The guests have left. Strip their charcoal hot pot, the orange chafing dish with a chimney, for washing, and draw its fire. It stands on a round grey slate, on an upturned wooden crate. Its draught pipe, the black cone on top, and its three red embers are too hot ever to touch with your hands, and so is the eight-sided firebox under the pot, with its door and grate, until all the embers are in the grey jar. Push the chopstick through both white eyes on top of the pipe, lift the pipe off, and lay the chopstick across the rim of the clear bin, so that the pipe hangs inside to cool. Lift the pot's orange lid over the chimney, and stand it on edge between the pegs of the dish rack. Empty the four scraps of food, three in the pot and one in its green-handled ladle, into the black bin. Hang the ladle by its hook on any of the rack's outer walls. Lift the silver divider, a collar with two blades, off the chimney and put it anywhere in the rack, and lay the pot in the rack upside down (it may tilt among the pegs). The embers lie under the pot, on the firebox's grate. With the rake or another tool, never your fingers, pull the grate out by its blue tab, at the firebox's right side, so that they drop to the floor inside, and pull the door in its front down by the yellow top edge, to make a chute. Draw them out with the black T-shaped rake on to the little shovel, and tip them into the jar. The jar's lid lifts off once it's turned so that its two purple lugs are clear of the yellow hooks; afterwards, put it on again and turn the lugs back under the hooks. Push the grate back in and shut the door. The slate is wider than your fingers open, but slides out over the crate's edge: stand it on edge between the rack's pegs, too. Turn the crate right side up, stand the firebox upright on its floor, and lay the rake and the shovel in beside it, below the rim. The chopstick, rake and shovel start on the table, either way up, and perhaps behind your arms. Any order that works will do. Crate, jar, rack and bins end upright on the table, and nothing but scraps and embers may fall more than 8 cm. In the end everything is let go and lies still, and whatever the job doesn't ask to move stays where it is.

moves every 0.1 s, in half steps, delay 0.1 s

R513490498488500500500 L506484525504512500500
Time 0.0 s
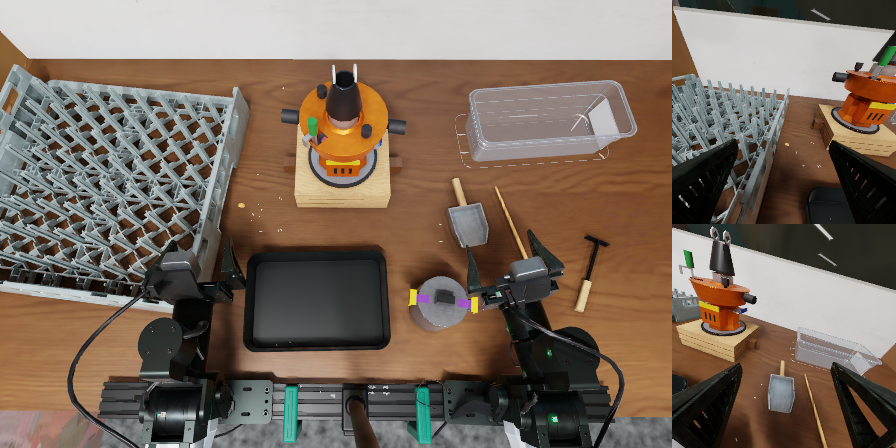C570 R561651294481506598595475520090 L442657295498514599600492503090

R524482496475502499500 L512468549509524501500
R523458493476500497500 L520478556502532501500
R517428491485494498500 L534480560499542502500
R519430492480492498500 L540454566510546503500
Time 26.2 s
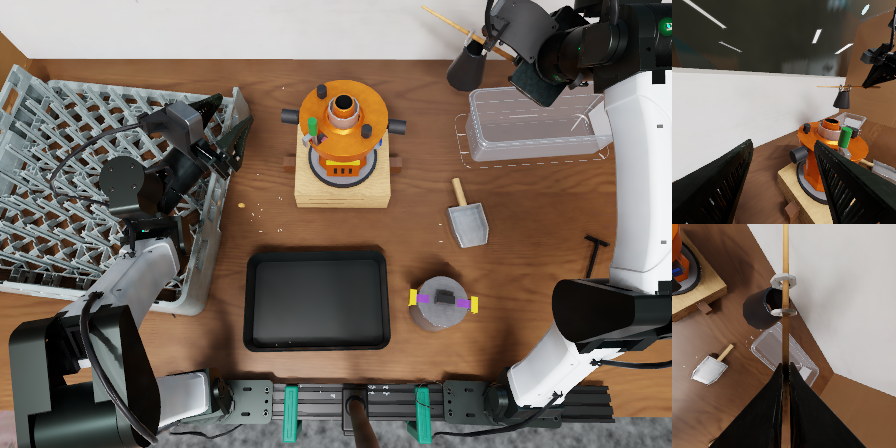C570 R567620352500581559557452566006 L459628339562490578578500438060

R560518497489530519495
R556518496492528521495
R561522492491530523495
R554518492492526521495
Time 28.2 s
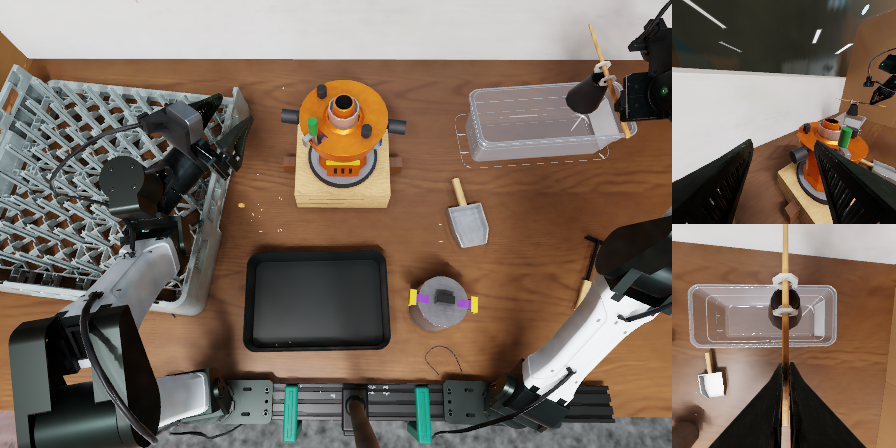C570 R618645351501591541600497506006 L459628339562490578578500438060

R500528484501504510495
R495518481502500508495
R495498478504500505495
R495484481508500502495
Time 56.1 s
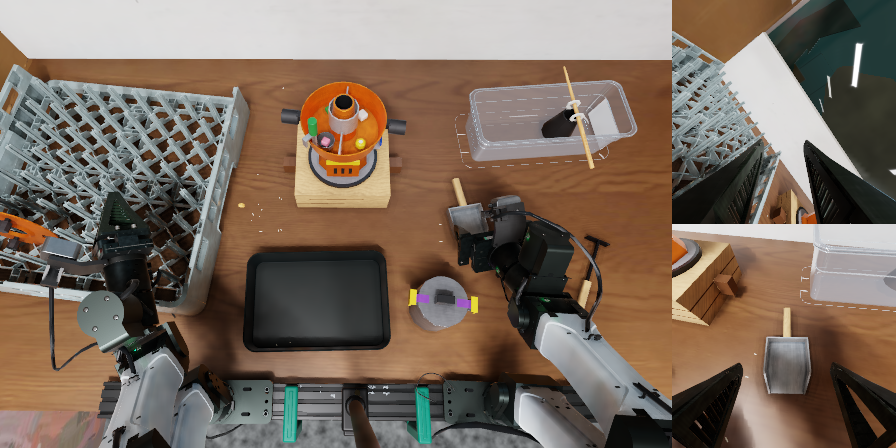C570 R566682312484562577598500520089 L413640307475485596561421503039

L589476519497540547500
L589468519499540548500
L586464519501540549500
L586458516503540549500
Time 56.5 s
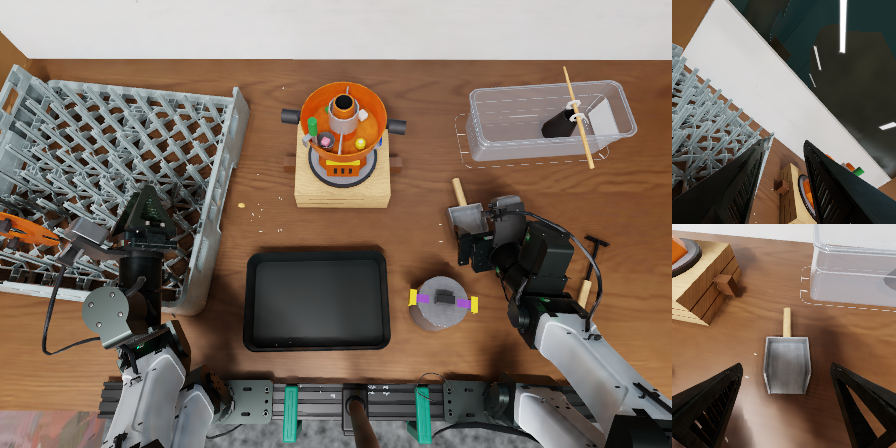C570 R566682312484562577598500520089 L425639310498487599574434493039

L585458514505540550500
L586460512505540550500
L587458510508540549500
L585460509508540549500
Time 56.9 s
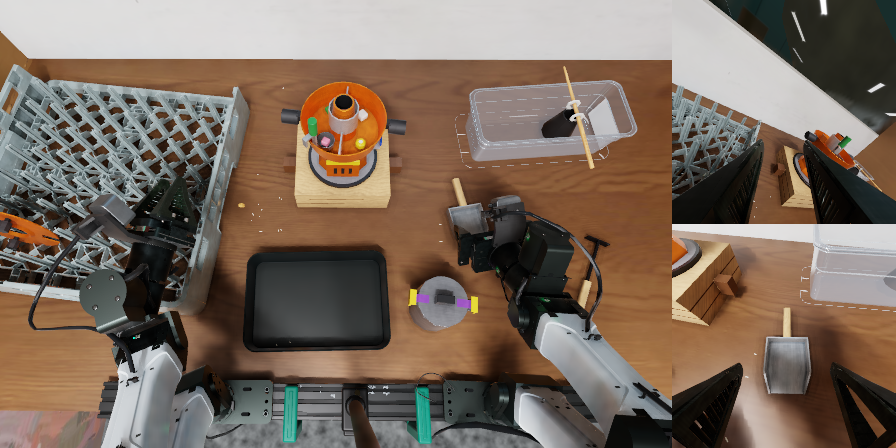C570 R566682312484562577598500520089 L437637314520492598583449478039

L584462511508540549500
L582464512508540549500
L581464513511540548500
L579466512512540547500
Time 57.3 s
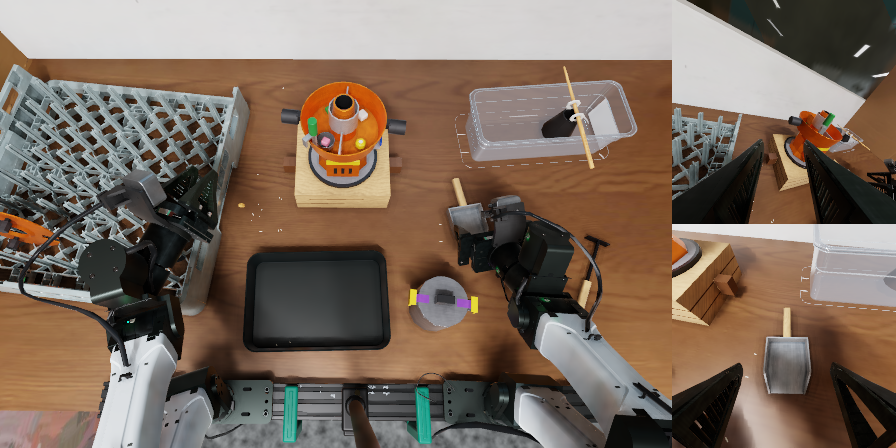C570 R566682312484562577598500520089 L449635317542501591585464462039

L580468511510540546500
L578464510512540547500
L578460510514540546500
L575460510517540545500
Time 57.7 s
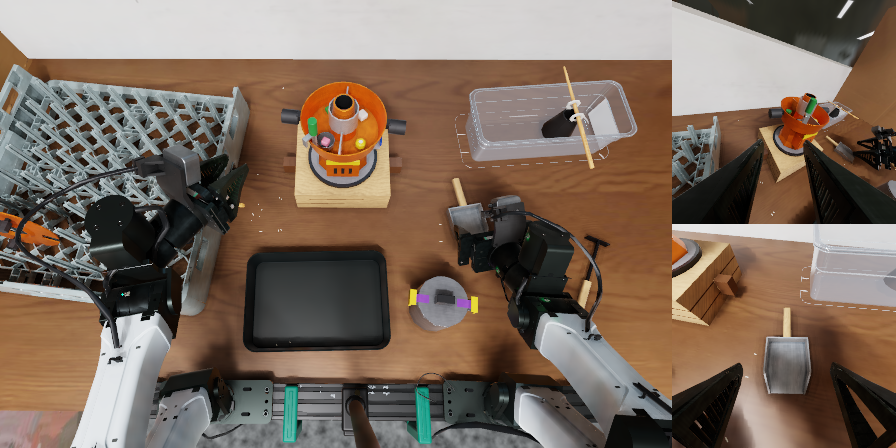C570 R566682312484562577598500520089 L461634319558515580581478445039

L574462512517542545500
L564468522519530535500
L554474527522518525500
L542484527516508516500
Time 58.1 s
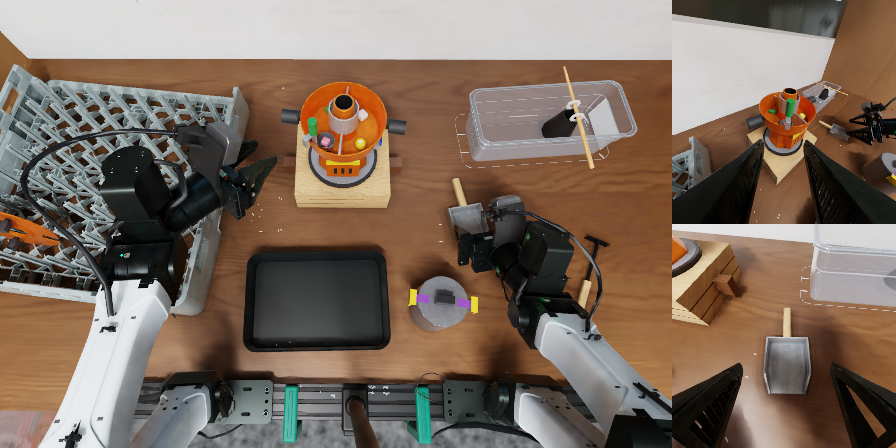C570 R566682312484562577598500520089 L473631322569525567571493430039

L529486529512502512500
L520482528512498507500
L516480524510498506500
L515482518509498505500
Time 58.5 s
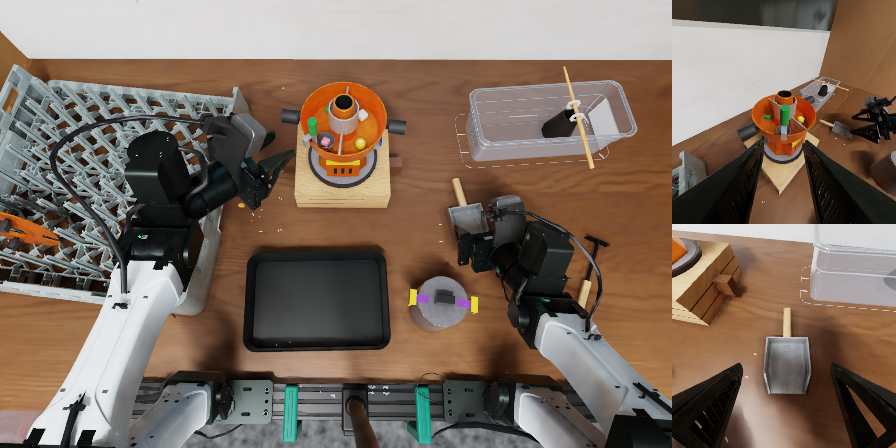C570 R566682312484562577598500520089 L478632326571527566569498427039

L509484512507498504500
L503490507505498503500
L499494502504498500500
L500496500503500499500
